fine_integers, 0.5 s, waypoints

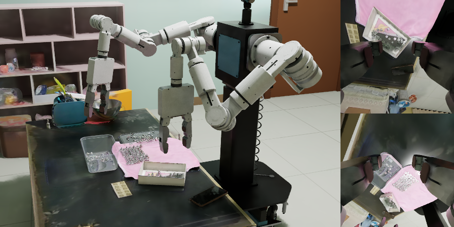R 692 -240 195, 18 5 -98, -77 -62 -17, 101. L 418 177 142, 2 1 -100, -99 -13 -2, 101. Camera 986 1676 887, -32 -88 -34, -94 34 0
69182,-23962,19475,-27085,13096,-2170,10100,41810,17705,14170,-23429,20655,-167,10103

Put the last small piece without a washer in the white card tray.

done
